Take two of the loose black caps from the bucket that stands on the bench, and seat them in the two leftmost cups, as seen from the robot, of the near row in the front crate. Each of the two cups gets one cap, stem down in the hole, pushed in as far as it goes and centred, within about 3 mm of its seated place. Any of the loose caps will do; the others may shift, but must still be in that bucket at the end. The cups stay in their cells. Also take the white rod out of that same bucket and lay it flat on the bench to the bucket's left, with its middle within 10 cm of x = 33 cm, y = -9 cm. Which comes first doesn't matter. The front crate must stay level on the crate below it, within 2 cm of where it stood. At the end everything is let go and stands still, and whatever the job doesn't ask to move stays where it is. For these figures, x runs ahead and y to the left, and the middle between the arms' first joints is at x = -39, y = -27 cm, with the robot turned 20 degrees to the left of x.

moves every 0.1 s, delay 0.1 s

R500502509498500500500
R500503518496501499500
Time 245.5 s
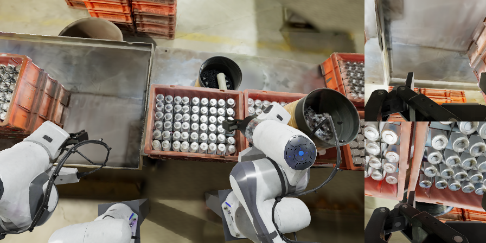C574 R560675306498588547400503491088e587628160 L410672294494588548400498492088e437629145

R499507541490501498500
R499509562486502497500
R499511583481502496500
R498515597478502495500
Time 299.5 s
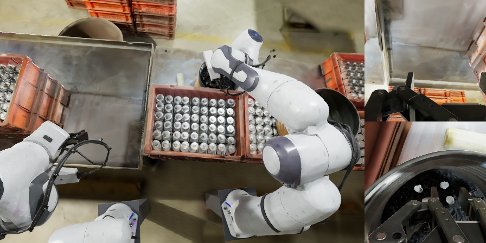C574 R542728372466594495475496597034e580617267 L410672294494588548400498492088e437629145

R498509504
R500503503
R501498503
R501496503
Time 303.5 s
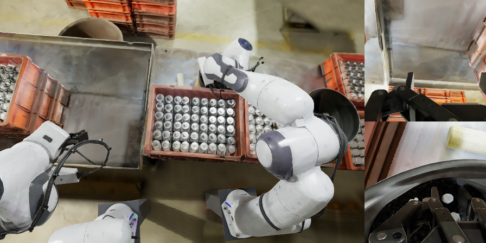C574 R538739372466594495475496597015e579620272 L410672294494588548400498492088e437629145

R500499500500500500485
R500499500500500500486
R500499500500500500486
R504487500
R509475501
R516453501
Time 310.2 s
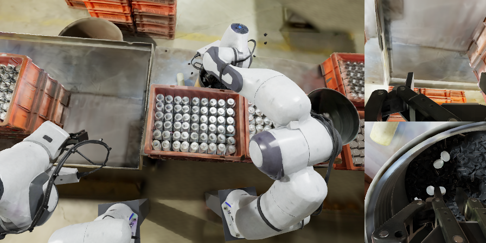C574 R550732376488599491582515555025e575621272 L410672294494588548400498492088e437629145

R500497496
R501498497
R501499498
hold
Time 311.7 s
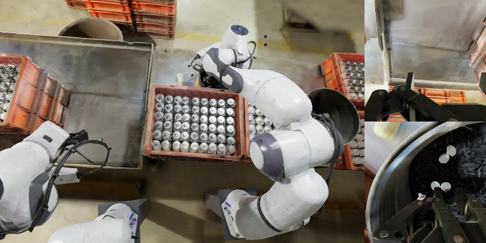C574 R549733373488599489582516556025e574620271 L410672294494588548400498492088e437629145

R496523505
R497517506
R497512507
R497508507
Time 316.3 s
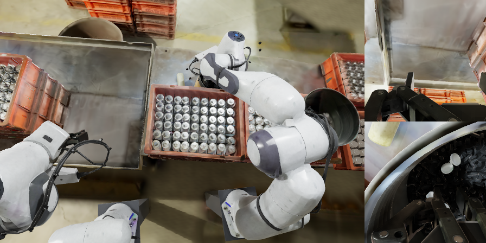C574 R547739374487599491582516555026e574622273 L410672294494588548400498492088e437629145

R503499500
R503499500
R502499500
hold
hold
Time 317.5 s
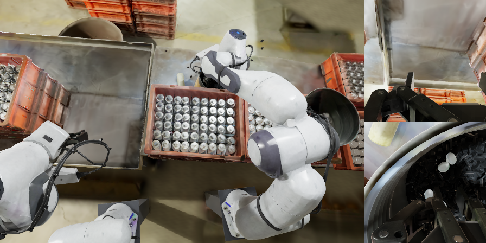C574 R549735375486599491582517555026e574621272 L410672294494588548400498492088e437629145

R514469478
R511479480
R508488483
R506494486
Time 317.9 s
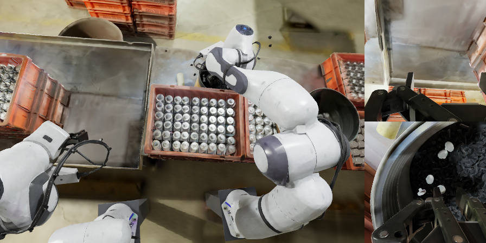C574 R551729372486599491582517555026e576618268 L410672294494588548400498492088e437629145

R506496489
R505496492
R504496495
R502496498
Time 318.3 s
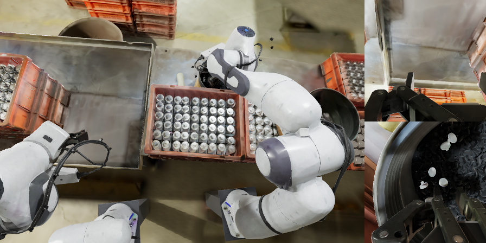C574 R552728369486599490582517555026e576616266 L410672294494588548400498492088e437629145

R500498500
hold
R500502502
R500502503
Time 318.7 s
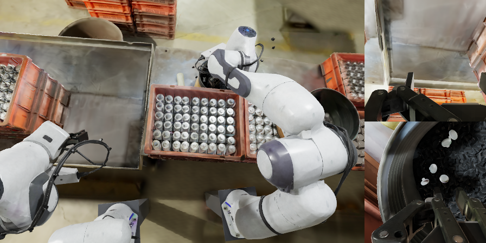C574 R552727368486599491582517555026e576615264 L410672294494588548400498492088e437629145

R500502503
R500502503
R500502503
R500502502
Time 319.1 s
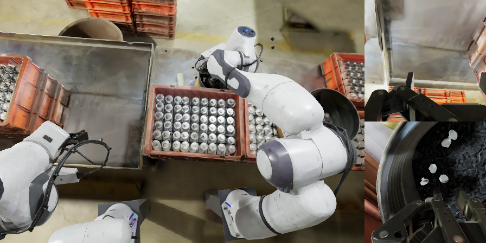C574 R552727369487599491581516556026e576615265 L410672294494588548400498492088e437629145

R500502502
R500502502
R500502502
R499502501
R499502501
R499502501
R499501501
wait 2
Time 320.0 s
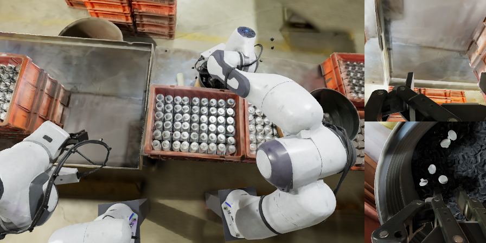C574 R552728369487599491582516556026e576615265 L410672294494588548400498492088e437629145

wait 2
R499506501500502500500
R497514501500503499500
R496521501500504499500
R495527499499504500500
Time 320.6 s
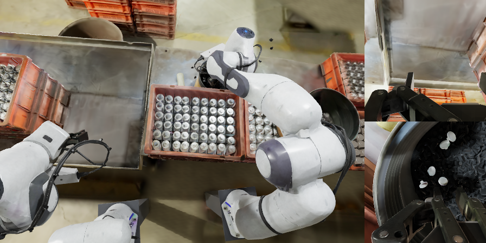C574 R552729369487599492583516554026e576616266 L410672294494588548400498492088e437629145

R496527499499504500500
R496524500499504500500
R495517502
R494510503
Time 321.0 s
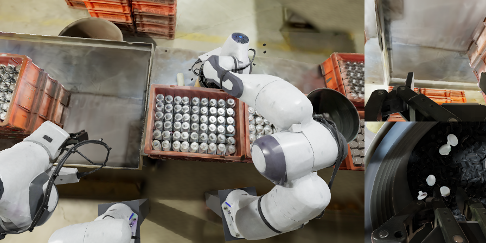C574 R551738370488599491585515550026e574618269 L410672294494588548400498492088e437629145

R495504503e492503502
R496500503e493501500
R497498502
R495498501500501503500
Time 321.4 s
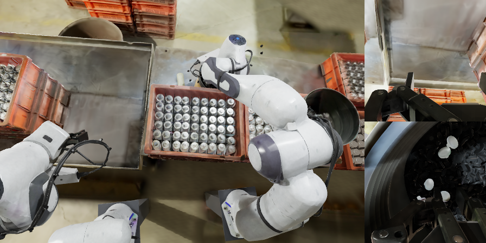C574 R551739370490599492585513550026e573619270 L410672294494588548400498492088e437629145

R495499500500501504500
R497499500500501503500
hold
hold
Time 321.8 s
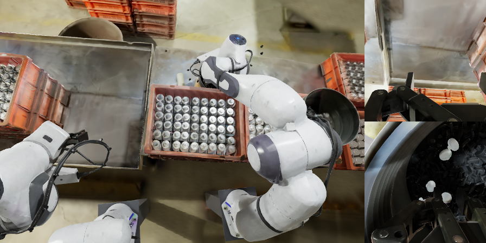C574 R550739371488599492586515549026e573619270 L410672294494588548400498492088e437629145

hold
hold
hold
hold
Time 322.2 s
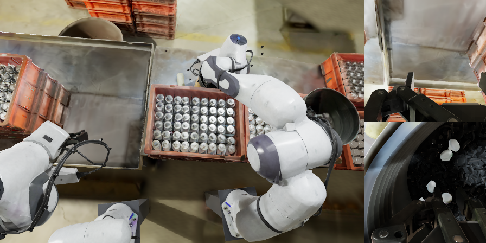C574 R549739371487599492586515549026e572619270 L410672294494588548400498492088e437629145

hold
hold
R499501499
R499501498
R499501498
R499501498
R500501498
R500501498
R500501498
R500501498
R500501498
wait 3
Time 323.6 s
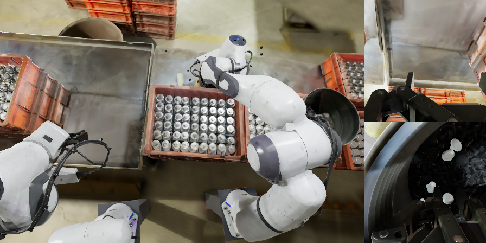C574 R549739370487599492585515550026e572619270 L410672294494588548400498492088e437629145

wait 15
R500499499500500500474
R500500499499500500474
R500500499499500500475
R500500499499500500486
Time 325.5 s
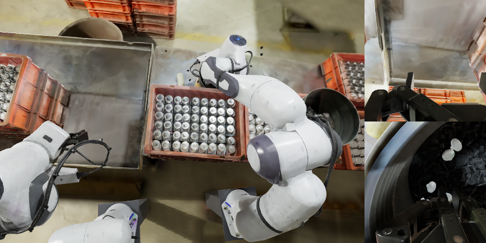C574 R549739370487599492586515550014e572619269 L410672294494588548400498492088e437629145

R500500499499500500486
R500500499499500500486
R502488500
R503475501
R506451504
R510431507500499500490
R511417506503495501490
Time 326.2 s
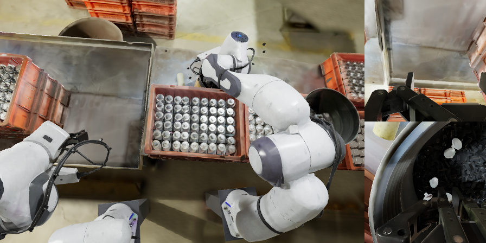C574 R549732370486599491585516549014e573617267 L410672294494588548400498492088e437629145

R512413504505490501490
R508414497508482502490
R506417493510476503490
R500426483513469505490
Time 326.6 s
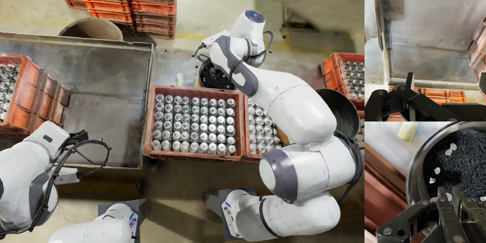C574 R549705370482598496580517558014e576611257 L410672294494588548400498492088e437629145

R495434475514464508490
R488452463514460512490
R485467453514459514490
R483483446512459516490
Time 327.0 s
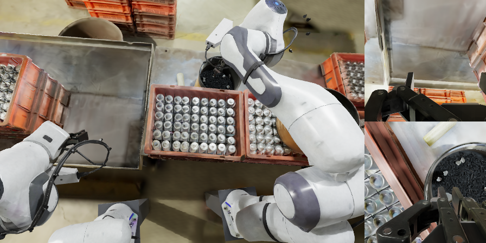C574 R544683362471596502547512587014e580605242 L410672294494588548400498492088e437629145

R482493442511459517490
R481501440509459519490
R480505439508459520490
R478508437505460520490
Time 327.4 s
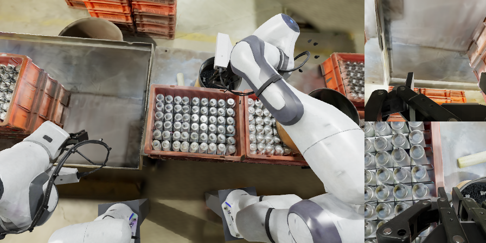C574 R537682346455589496510510599014e583602231 L410672294494588548400498492088e437629145

R475510436503461521490
R470512437501464519490
R466513439500467518490
R463514443499471515490
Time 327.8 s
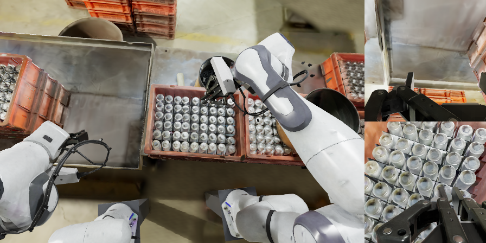C574 R526686323441576473465505593014e584602227 L410672294494588548400498492088e437629145

R461514446498475514490
R460515451498480511490
R459516455498483509490
R460518461499487507490
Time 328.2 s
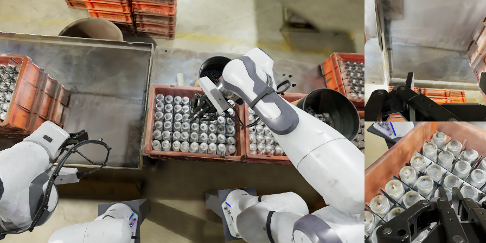C574 R515690308440568458445503584014e584602227 L410672294494588548400498492088e437629145

R461518465499489505490
R469516476500493504490
R476514486501495503490
R486510497502497502490
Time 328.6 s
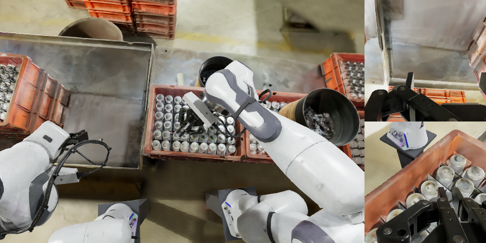C574 R503694294442564449436503577014e582602226 L410672294494588548400498492088e437629145

R492507505
R496505509
R496504511
R496504511
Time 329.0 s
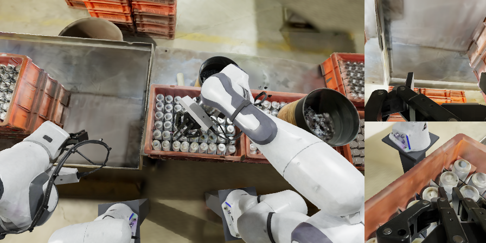C574 R502695292442563448435502576014e582602226 L410672294494588548400498492088e437629145

R496504511
R497504509
R497503507
R497501505
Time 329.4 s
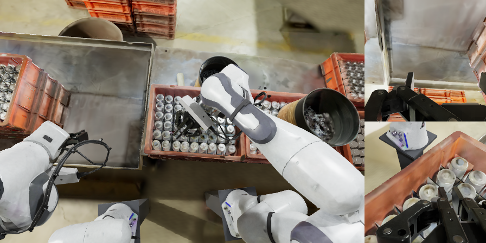C574 R501696294442564450435500576014e582602227 L410672294494588548400498492088e437629145

R498500504
R499499502
hold
hold
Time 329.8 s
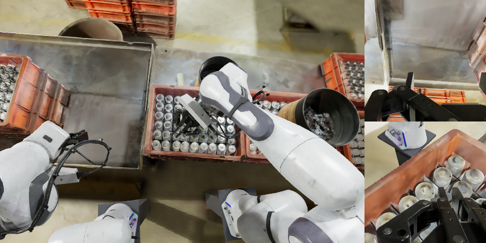C574 R501696296442564450435500576014e581602228 L410672294494588548400498492088e437629145

R501499498
R501499498
R501499498
R501499498
R501499498
R501499498
R501499498
R501499498
R501499498
R501499498
R501499499
R501499499
R493499492
R484499485
R476501479
R472503476
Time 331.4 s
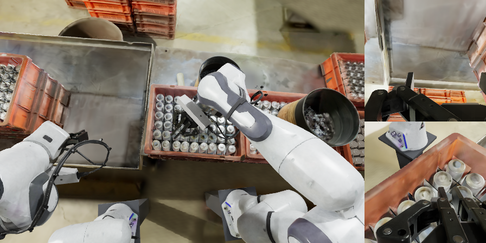C574 R498696293442563449434500575014e581602228 L410672294494588548400498492088e437629145

R477506480501503499490
R484508485501503499490
R492506492501503499490
R498504497501503499490
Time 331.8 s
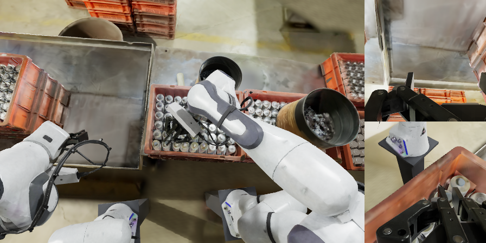C574 R491698287443563447433501574014e580602227 L410672294494588548400498492088e437629145

R499502500502503499490
R499501501502503499490
R499500501502503499490
R499500500502503499490
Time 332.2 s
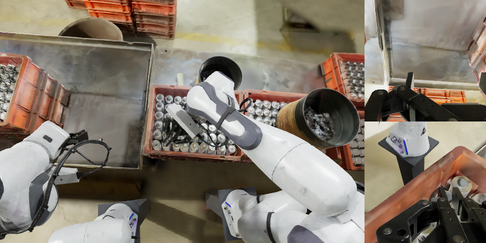C574 R491698287443563448433501574014e580602227 L410672294494588548400498492088e437629145

R499500499501503500490
R499502498
R499504498
R499506499
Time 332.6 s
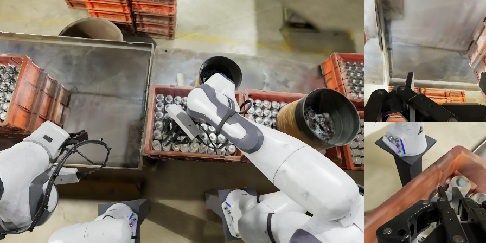C574 R490698287442564450435500576014e580602226 L410672294494588548400498492088e437629145

R498507500
R498505501
R498503501
R498502502
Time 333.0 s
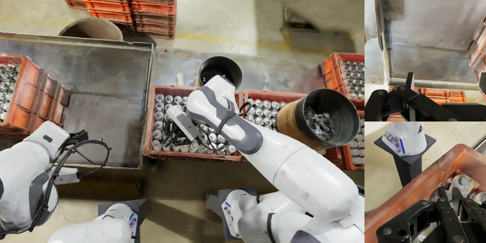C574 R490700286441564450436501577014e580602225 L410672294494588548400498492088e437629145

R498502502
R498502502
R498502502
R498502502
R498502502
R499502502
R499502502
R499502502
R499502502
R499502502
R499501502
R499501502
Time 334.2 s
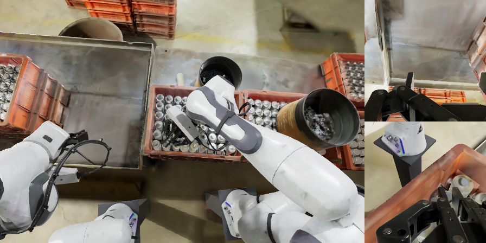C574 R490700286441564450435500576014e580602226 L410672294494588548400498492088e437629145

R499501502
hold
hold
hold
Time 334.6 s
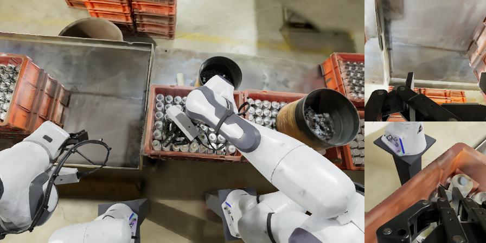C574 R490701287441564450435500576014e580602226 L410672294494588548400498492088e437629145

R501498500
R501498499
R501499499
R501499498
R502499498
R502499498
R501499498500500499514
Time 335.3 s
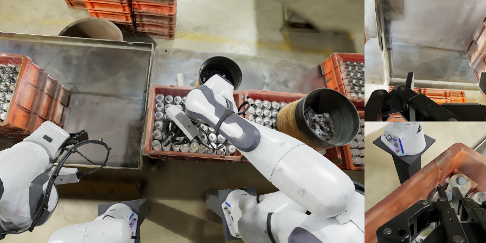C574 R489700287441564450435500576014e580602227 L410672294494588548400498492088e437629145

R501499498500500499512
R502499498500500499512
R502499498
R502499498
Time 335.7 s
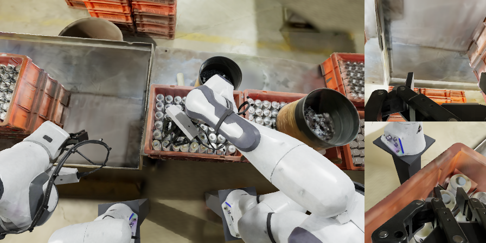C574 R489700287441564450435500576026e580602227 L410672294494588548400498492088e437629145

R502499498
R502499498
R502499498
R502499498
R502499498
R502499499
R502500499
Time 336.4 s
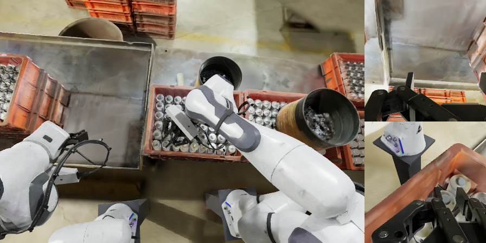C574 R489700287441564450436500576026e580602227 L410672294494588548400498492088e437629145

R502500499
R502501499
hold
hold
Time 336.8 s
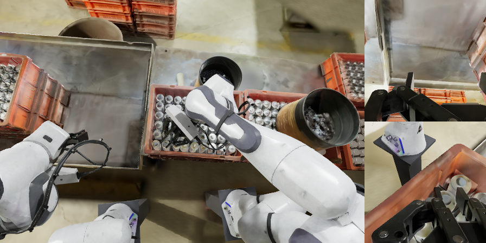C574 R490700287442564450435501576026e580602226 L410672294494588548400498492088e437629145

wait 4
R503489503
R506479505
R513462512500500501533
R519449520500500501533
R521446524500501501540
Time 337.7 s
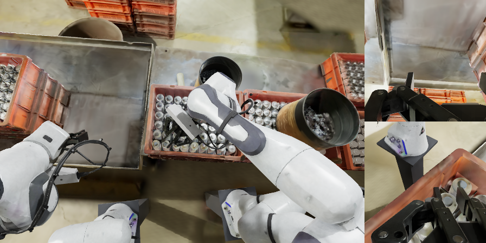C574 R492693287443564449434501575041e582601224 L410672294494588548400498492088e437629145

R520450525500501501539
R515463520500501501533
R510475516500500500521
R505488512500500500508
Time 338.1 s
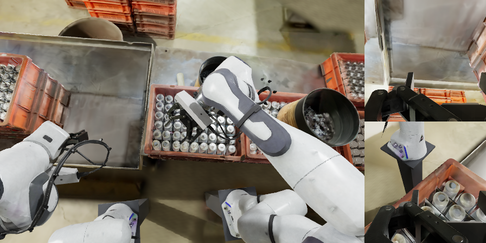C574 R498680292442564450435500576084e584601221 L410672294494588548400498492088e437629145

R502495509
R501498507
R501499507
R501499507
R500499507
R500499507
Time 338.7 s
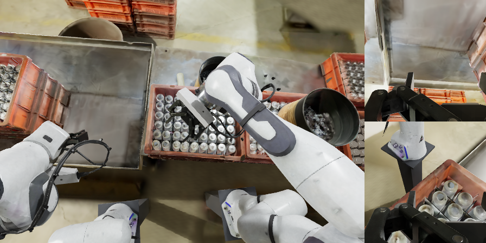C574 R499678293442564451435500576088e585601220 L410672294494588548400498492088e437629145

R500500506
R499501505
R499502504
R498503503
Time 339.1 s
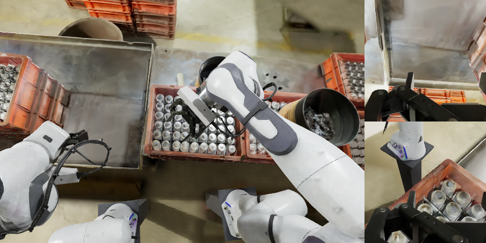C574 R499677294441564451436500576088e585601221 L410672294494588548400498492088e437629145

R498503502
R499502501
hold
hold
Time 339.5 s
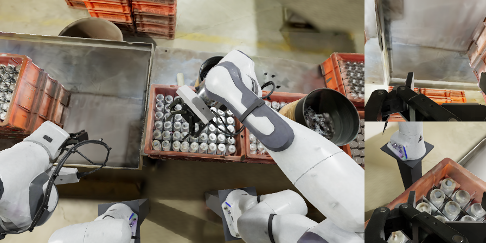C574 R499678295442564450435501576088e584601222 L410672294494588548400498492088e437629145

R500499499
hold
hold
hold
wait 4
